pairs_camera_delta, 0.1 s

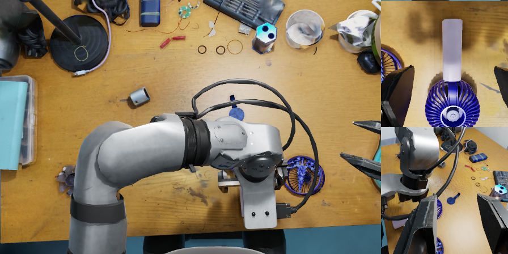R 214 19 460, -83 -31 47, 38 -92 6, 39. L 105 107 636, 7 46 88, -100 7 5, 79. Camera 714, -6 -12 -99

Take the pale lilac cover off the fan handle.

R: grip=-1 | L: position x=+1 y=+1 z=+12 rotation rx=+0.0 ry=+0.0 rz=-0.1 grip=-9
